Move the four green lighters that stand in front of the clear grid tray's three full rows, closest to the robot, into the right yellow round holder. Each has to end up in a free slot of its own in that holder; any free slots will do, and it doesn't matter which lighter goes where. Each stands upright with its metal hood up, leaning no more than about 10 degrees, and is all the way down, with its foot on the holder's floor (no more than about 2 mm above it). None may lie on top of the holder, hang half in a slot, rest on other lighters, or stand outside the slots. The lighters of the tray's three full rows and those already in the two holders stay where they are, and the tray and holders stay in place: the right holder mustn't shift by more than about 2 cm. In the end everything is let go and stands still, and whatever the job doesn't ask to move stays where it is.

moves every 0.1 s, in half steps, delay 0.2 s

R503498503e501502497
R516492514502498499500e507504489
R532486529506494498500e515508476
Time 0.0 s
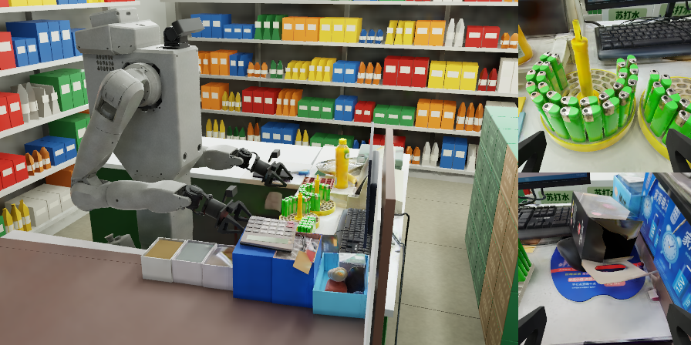C521 R492694631589534470467502406089e344687689 L530698745587537468465501406089e379686796

R547478543507492495500e522514460
R554472551506490498500e528516447
R556472561506488500500e531516438
R554472568504486501500e534514430
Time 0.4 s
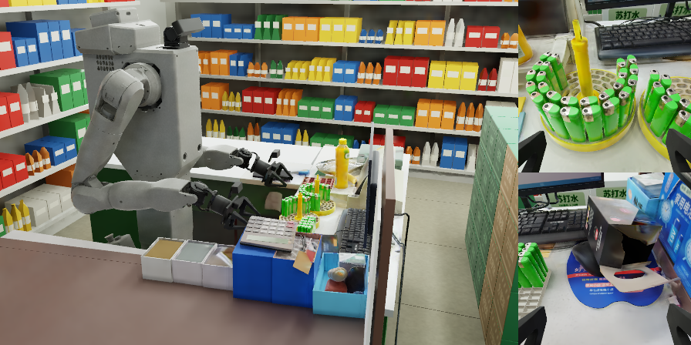C521 R499691640590535475471506404089e347689683 L530698745587537468465501406089e379686796

R552476573503484503500e536512423
R544482575502482506500e539510420
R535488574499482509500e540506417
R525496570496484512500e540502417
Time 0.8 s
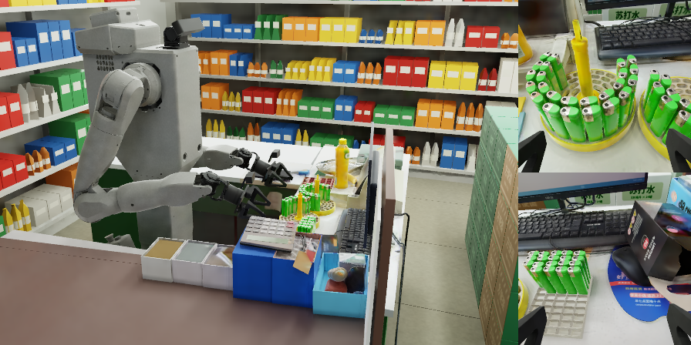C521 R508687656591538487482510402089e353691670 L530698745587537468465501406089e379686796

R517502566496482512500e539498420
R511506555494484513500e537496425
R503514544490486514500e533494433
R499514539491488512500e528492441
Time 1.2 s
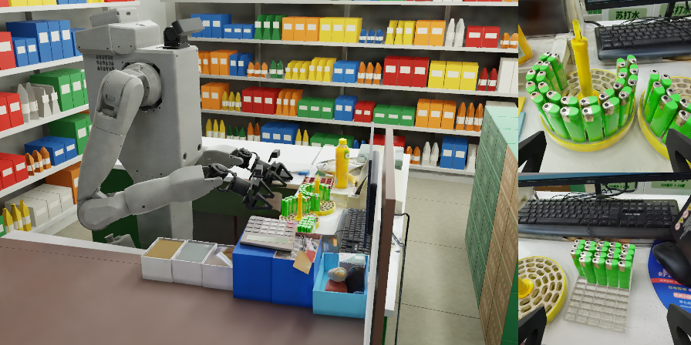C521 R511689671588547496492506401089e359691656 L530698745587537468465501406089e379686796

R497514527493490509500e523492451
R498512518495492508500e519492463
R500506506495496504500e513496478
Re507498491
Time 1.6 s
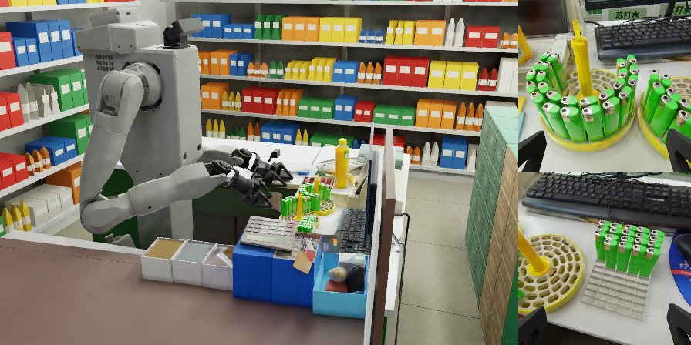C521 R510692678584554500499501400089e364690646 L530698745587537468465501406089e379686796

hold
hold
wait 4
R511510483500500500460
R524522466500498500460
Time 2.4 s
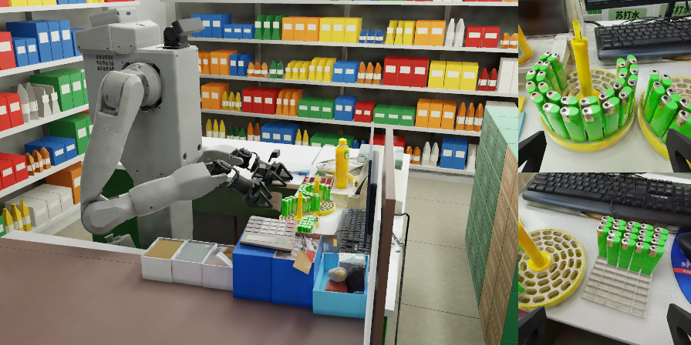C521 R510692678584554500500500400089e365689643 L530698745587537468465501406089e379686796

R534530447498498501460
R537532438498498501480e528480435
R537530442e528478435
R535528443
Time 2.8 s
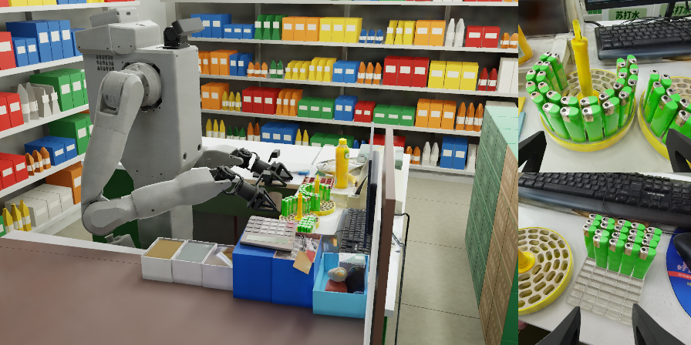C521 R515698671584555502502501400033e368688638 L530698745587537468465501406089e379686796

R529524451498498501500
R524518466
R515510477
R519508489e517492481
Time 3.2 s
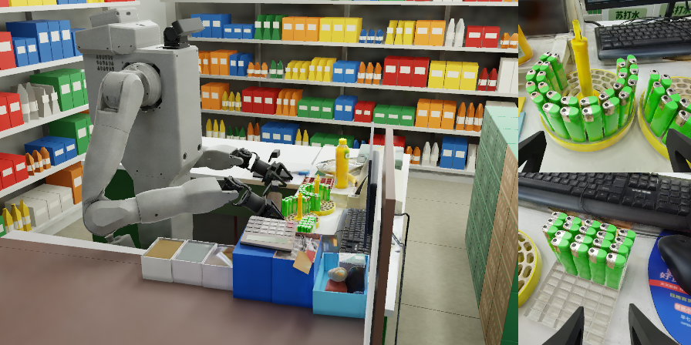C521 R521703662583555503504500400033e372685630 L530698745587537468465501406089e379686796

R521508499e522494486
R523506498
R519504495
R517504500
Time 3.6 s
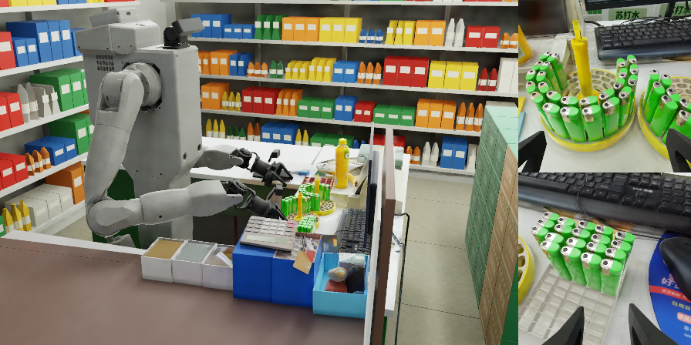C521 R525705660583555503504499400033e376684627 L530698745587537468465501406089e379686796

R514504503
R515504505
R516504503
R511502500e511496490
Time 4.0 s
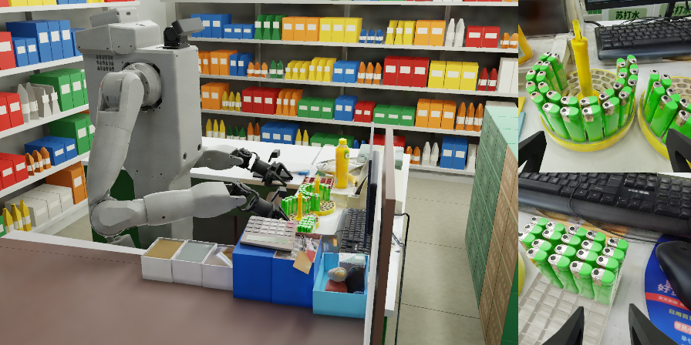C521 R527707660583556502503499400033e378684627 L530698745587537468465501406089e379686796

R505498502e507494489
R503496501
R502496493
R501498497
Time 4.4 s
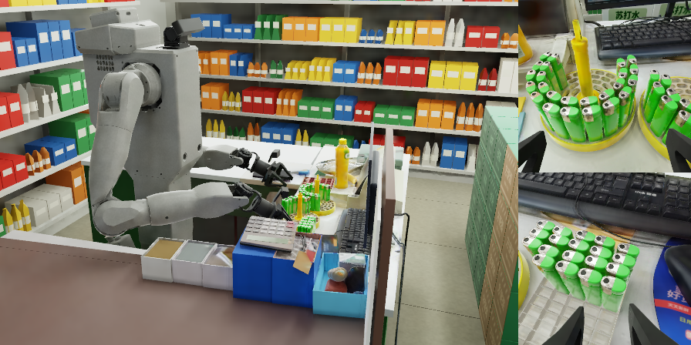C521 R529707661583555503504500400033e380684627 L530698745587537468465501406089e379686796

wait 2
R509500497
R514504497
R516506498
R515506499
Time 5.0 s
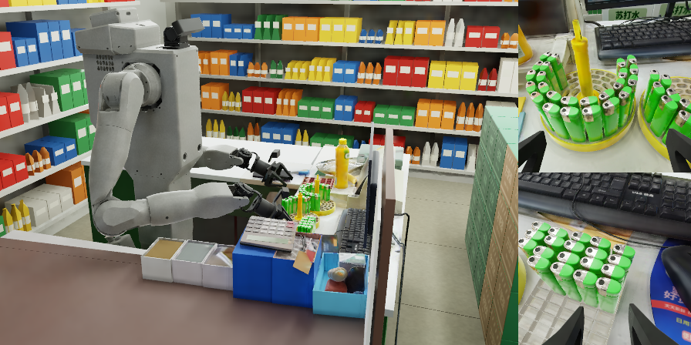C521 R530708659583555502503499400033e381684627 L530698745587537468465501406089e379686796

R514506503
R512506504
R512506504
R508504505
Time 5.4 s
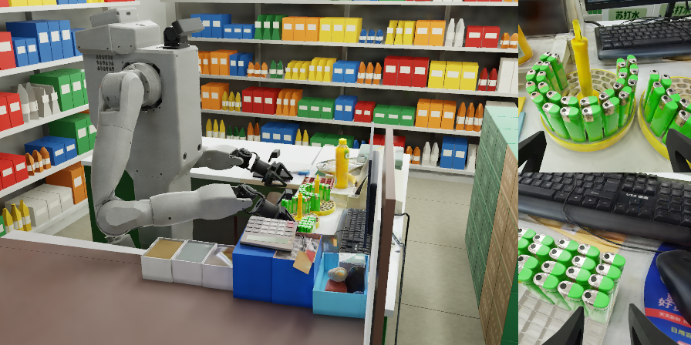C521 R533709658583555502503499400033e383684627 L530698745587537468465501406089e379686796

R504502505e504496492
R500502506e502496493
R499502504
hold
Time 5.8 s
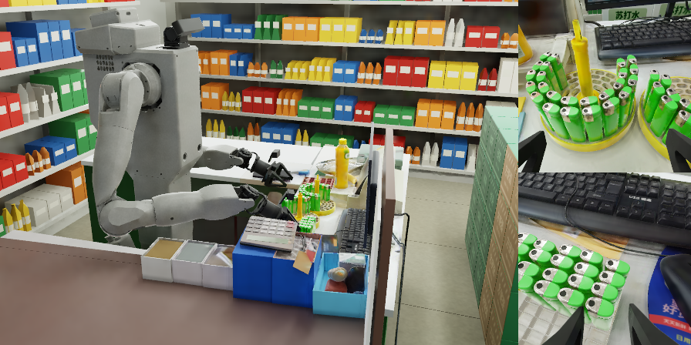C521 R534709660583555503504500400033e385684627 L530698745587537468465501406089e379686796

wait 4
R502500499499498498493
R504500501499498498493
R504500499500500500481
R501500502500500500485
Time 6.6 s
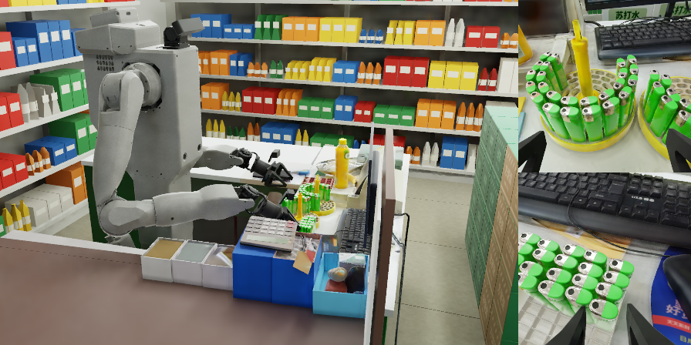C521 R534709659584555503504500400026e385684626 L530698745587537468465501406089e379686796

R499500504502500499492
R499500504502498499493
R499500504500498500493
R501486502
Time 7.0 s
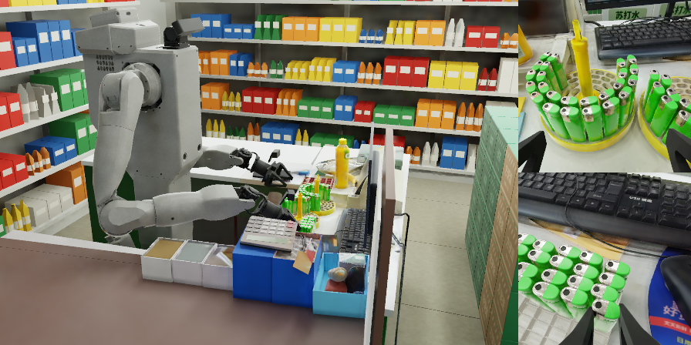C521 R534709659584555503504500400018e385684626 L530698745587537468465501406089e379686796

R499476503
R497468499
R500458500
R478458514502492493490
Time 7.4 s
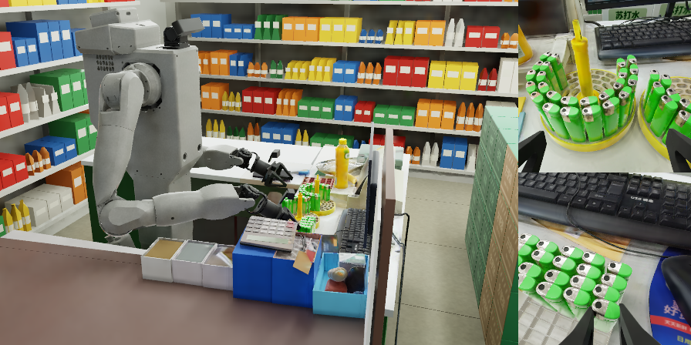C521 R534707660583555503504500400018e384683625 L530698745587537468465501406089e379686796

R458458530502484487490
R463480522499488492490e468478465
R473498531498484490490e477478466
R479492548501474480490
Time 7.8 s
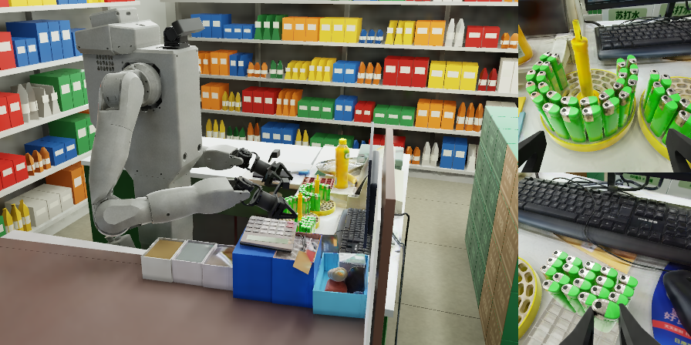C521 R529699663586550510511499401018e381681621 L530698745587537468465501406089e379686796

R485490559500468477490
R488498560499470479490
R495498563501470478490
R500498564501470478490
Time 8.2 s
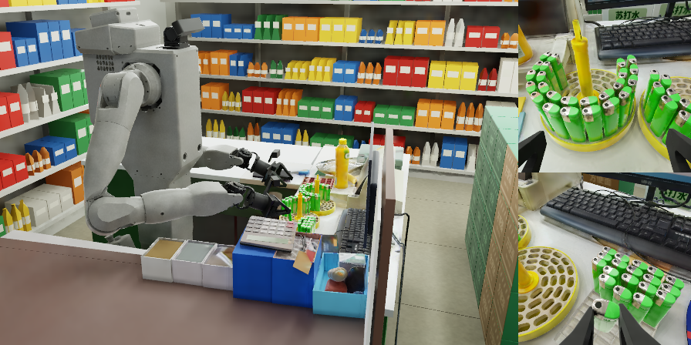C521 R525698676588537528531498405018e378678616 L530698745587537468465501406089e379686796

R500502566501470478490
R502498563502472476490
R503498537501484485490
R501498533500486489490
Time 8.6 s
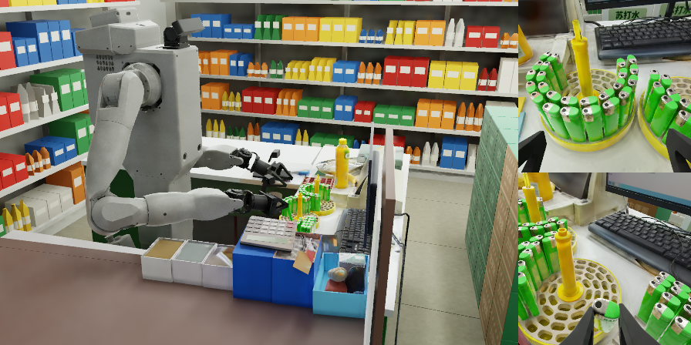C521 R524698690585522548550492414018e381677615 L530698745587537468465501406089e379686796

R499498539500482487490
R501500538500482487490
R501500527501490491490
R502506516501496497490
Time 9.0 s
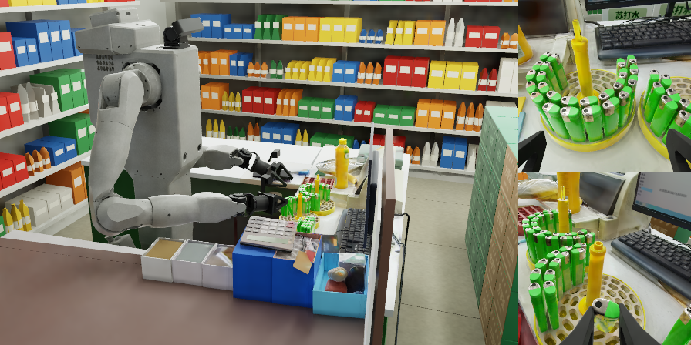C521 R524698697580516557559488420018e383678616 L530698745587537468465501406089e379686796

R498512511
R498516511499500503490
R497514510
R495512510499498503490
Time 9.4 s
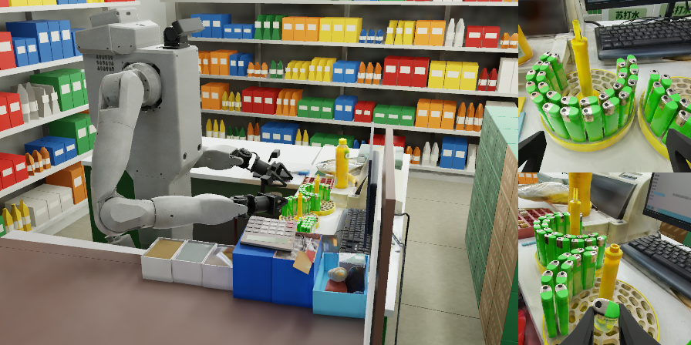C521 R524700700580515559560488421018e385679618 L530698745587537468465501406089e379686796

R496514508
R496514508499500503490
R498510507
R498504505
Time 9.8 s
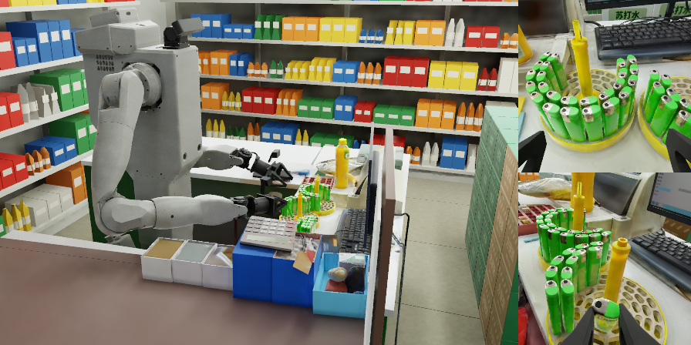C521 R524702701579516559561488421018e385679618 L530698745587537468465501406089e379686796

R499504503
hold
hold
hold
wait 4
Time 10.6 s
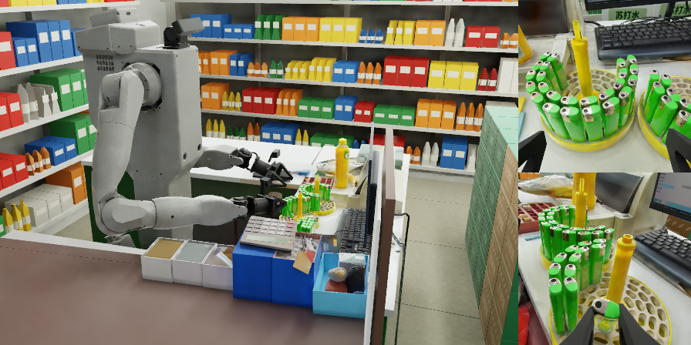C521 R523703702579516559561488422018e385680619 L530698745587537468465501406089e379686796

R497504499497502499490
R494510500
R491514503497502497490
R490514502
R492510501499502498490
R490506497
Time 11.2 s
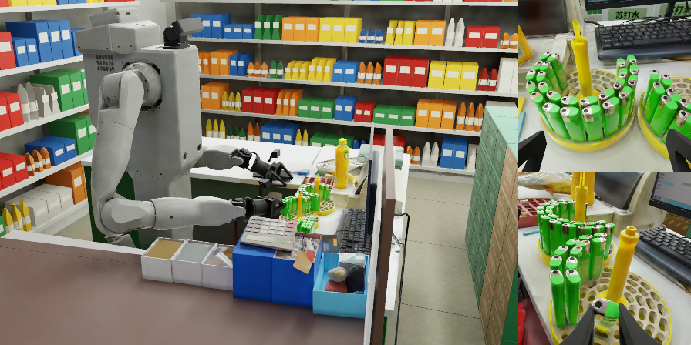C521 R522705702580517557559485421018e383680619 L530698745587537468465501406089e379686796

R488506496
R488506496
R496502501495498510490
R505502502492498520490
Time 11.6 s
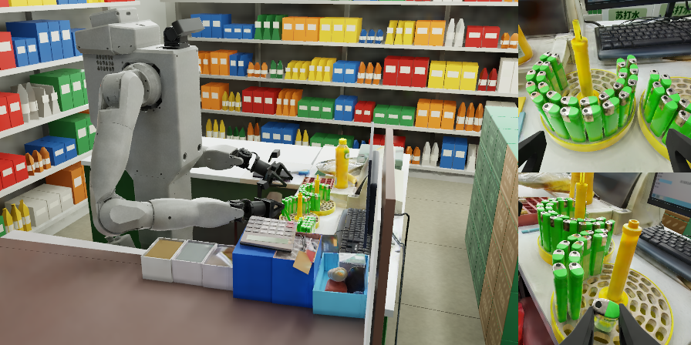C521 R521706702581515556558485420018e383680620 L530698745587537468465501406089e379686796

R510498505493498522490
R512494504495498515490
R512494504495500515490
R512496504493500517490
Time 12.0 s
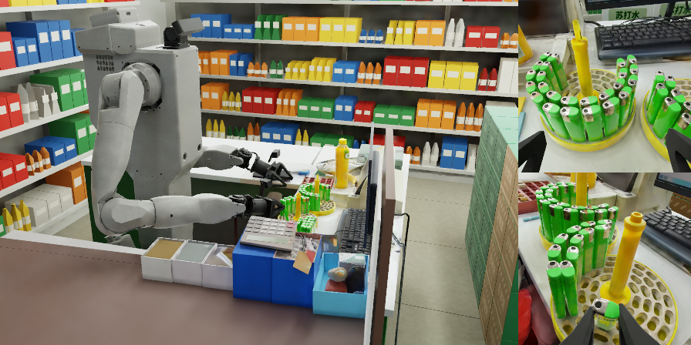C521 R522707702578529556561488421018e385680619 L530698745587537468465501406089e379686796

R515498505493500517490
R517498505493500517490
R510496505497500510490
R510494505497500510490
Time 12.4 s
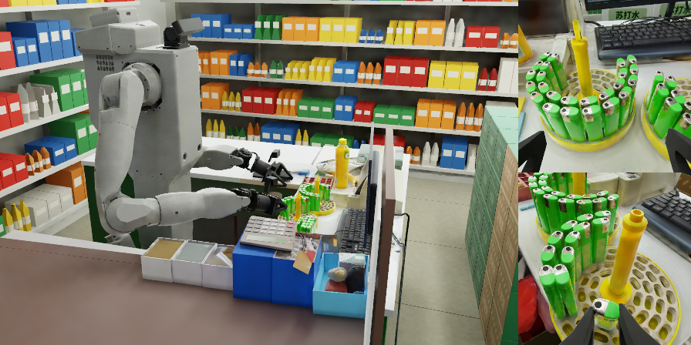C521 R524708703574541554561492421018e389679619 L530698745587537468465501406089e379686796

R512498504495498515490
R515498505494498519490
R512498504496500512490
R512500504496500512490
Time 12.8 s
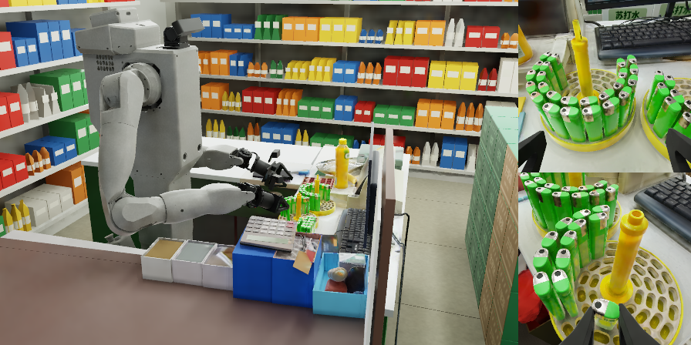C521 R526708703569550552562496422018e394680620 L530698745587537468465501406089e379686796

R513504506495500517490
R515504505492500520490
R510504505496500512490
R505502502
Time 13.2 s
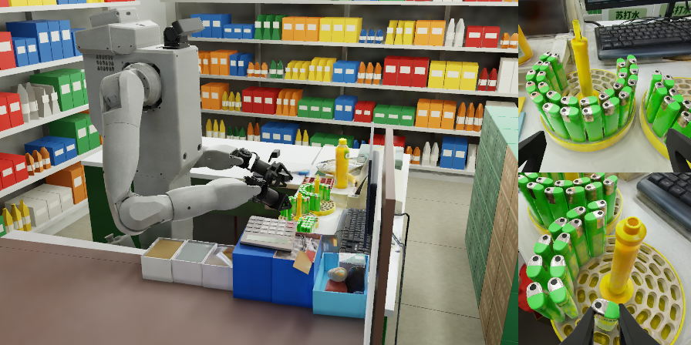C521 R528708704564559550562499422018e399680621 L530698745587537468465501406089e379686796

R500502500
hold
hold
R500502500501500502514
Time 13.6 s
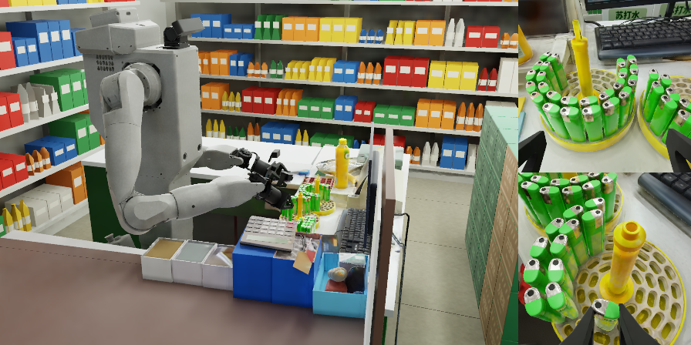C521 R529708705563560549562499422018e402680622 L530698745587537468465501406089e379686796

R500502500501500502512
R500500500500500500509
hold
hold
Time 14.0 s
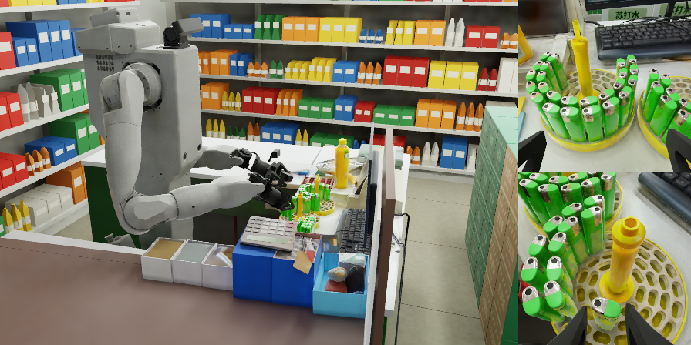C521 R529708704562561549562500422028e402680622 L530698745587537468465501406089e379686796

hold
R493480492
R486462484
R486464456501516497500
R491482429501530496500
R484508455500520500500e462498488
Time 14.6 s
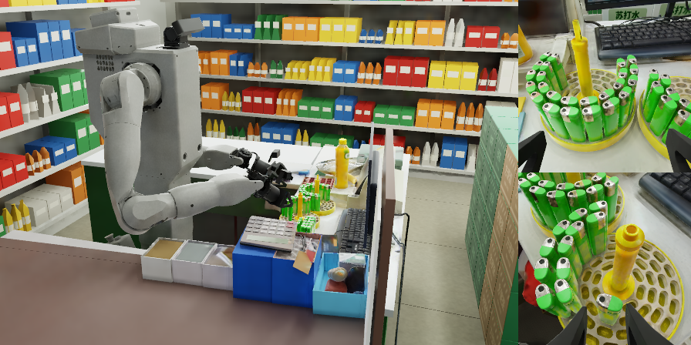C521 R528702701565559547559500419028e399679620 L530698745587537468465501406089e379686796

R477518466501518502500e464496488
R491504439501526497500
R502492446500522494500
R487508458502520499500
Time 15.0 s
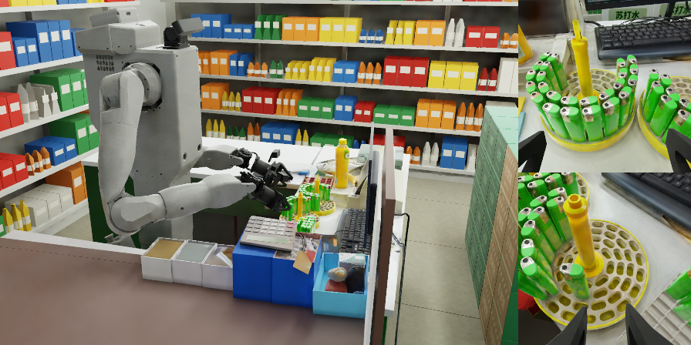C521 R527702689574558534543499410028e391680619 L530698745587537468465501406089e379686796

R485508448504526499500
R490502461503520497500e472500499
R490506461501520497500e474500499
R494500447503526497500
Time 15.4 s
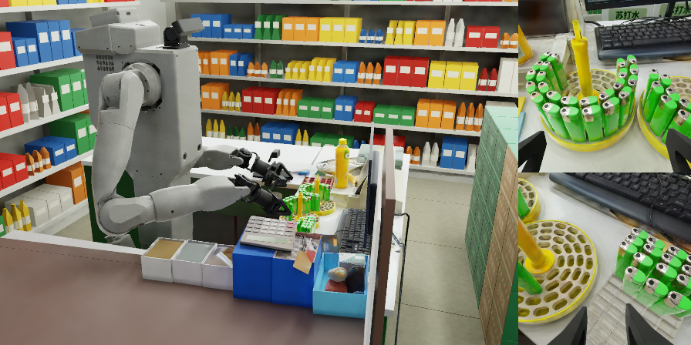C521 R525704678579557521527499404028e384681620 L530698745587537468465501406089e379686796

R497496450501522496500
R488506468502518499505
R490504467502518499505
R495500462503520497500e481504507
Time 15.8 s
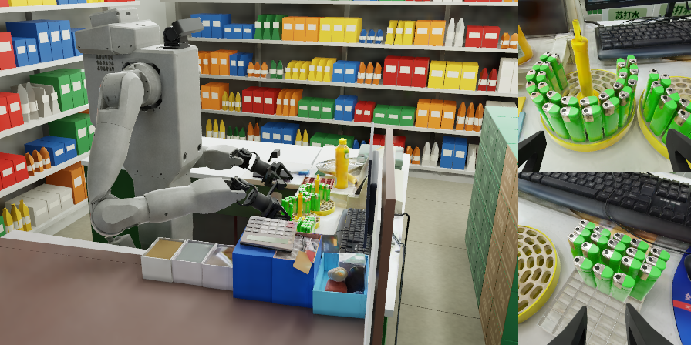C521 R524704668583556510513498401030e380681622 L530698745587537468465501406089e379686796

R507506483501510497500
R518508498
R523506500
R520504497
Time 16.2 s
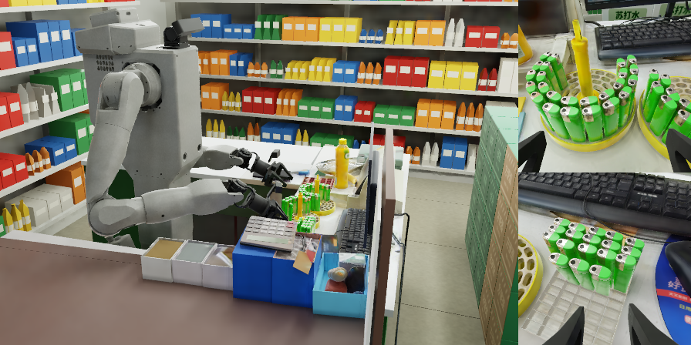C521 R525705664584555503504499400033e378682623 L530698745587537468465501406089e379686796

R518504502
R516506503
R516504503
R517502500
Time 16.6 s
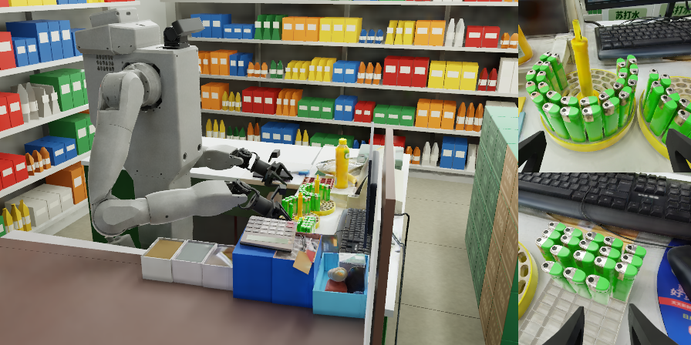C521 R528706664584555503504499400033e381683624 L530698745587537468465501406089e379686796

R513502500
R506500500
hold
hold
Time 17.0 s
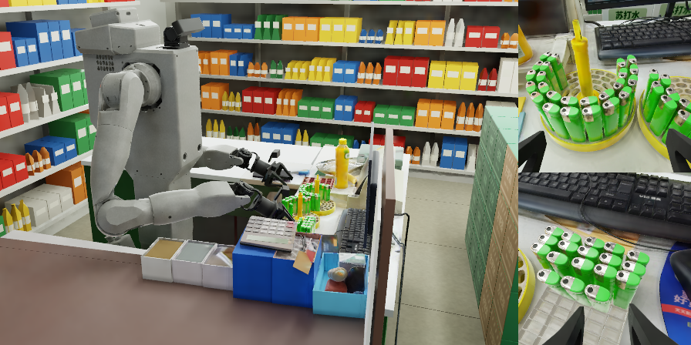C521 R530707664584554503504499400033e383683625 L530698745587537468465501406089e379686796

hold
R506502504500500494500
R511506507500500489500
R511510507501500491500
R508508504502500493500
R508506504
